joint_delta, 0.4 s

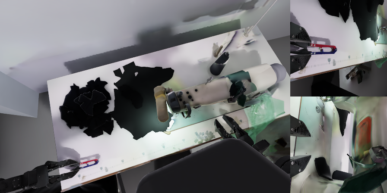R joints 64 -17 -9 -106 -19 -33 11, 197 -335 51, 94 13 -32, 14 -99 1, 40. L joints 6 85 -47 -80 28 -46 -47, 196 349 38, -2 -77 -64, -100 2 0, 28. Camera 157 47 823, 31 -10 -95, -30 -95 0

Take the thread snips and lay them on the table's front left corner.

R416501526535486520435489 L506432540594490471445472
